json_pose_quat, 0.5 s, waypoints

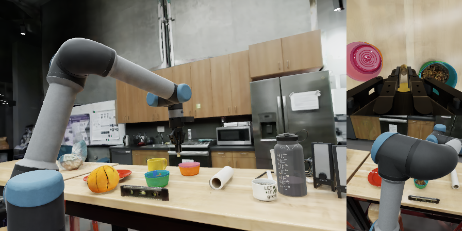R 618 -92 156, -1 0 -100, -100 8 1, 12. Camera -287 -539 274, 89 45 5, 46 -89 -8
{"arm": {"position": [0.618, -0.092, 0.156], "rotation": [0.000, 0.680, -0.733, -0.004], "gripper": 0.012}}

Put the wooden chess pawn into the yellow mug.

{"arm": {"position": [0.620, 0.064, 0.162], "rotation": [0.001, 0.767, -0.642, 0.000], "gripper": 0.000}}
